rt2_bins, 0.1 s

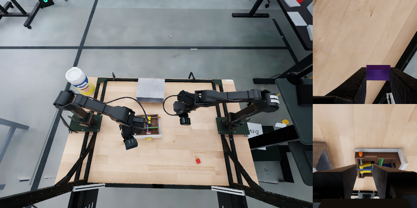R 40 -105 144, -2 49 -87, -100 -5 -1, 24. L -148 178 124, -58 2 -81, -74 -42 52, 20. Camera -243 14 920, 40 1 -92, 2 -100 0

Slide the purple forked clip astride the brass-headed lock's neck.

0 128 128 128 128 128 128 179 130 125 128 121 130 116 255
